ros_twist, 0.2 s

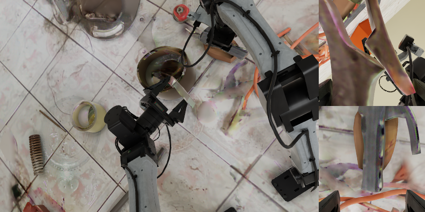R 423 -226 147, 8 4 -100, 42 -91 0, 66. L 375 -19 193, 30 -92 -27, 75 4 67, 81. Camera 118 -82 868, 34 17 -92, -53 -77 -34

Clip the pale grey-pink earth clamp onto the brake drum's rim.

right_twist: {linear: {x: 0.000, y: 0.000, z: 0.000}, angular: {x: 0.00, y: 0.00, z: 0.00}}
right_gripper: {position: 0.066}
left_twist: {linear: {x: -0.001, y: 0.001, z: -0.006}, angular: {x: 0.01, y: 0.01, z: 0.01}}
left_gripper: {position: 0.041}
